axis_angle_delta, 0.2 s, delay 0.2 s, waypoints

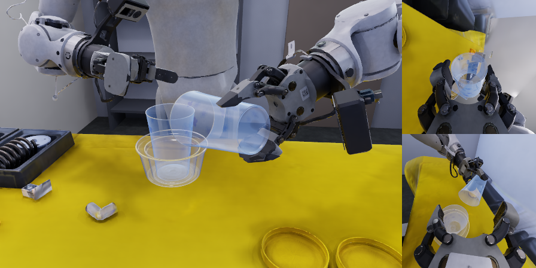R 322 2 198, 37 92 -13, 92 -34 21, 120. L 423 128 157, 50 -76 -41, 16 -39 91, 73. Camera 791 125 312, -91 -10 -40, -11 99 0

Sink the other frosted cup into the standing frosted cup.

right position: 1.3 -0.3 0.9; rotation: 0.29 -0.96 0.02 2.7; gripper: 12.1
left position: 0.9 -1.2 0.5; rotation: -0.75 0.66 -0.02 17.2; gripper: 3.2
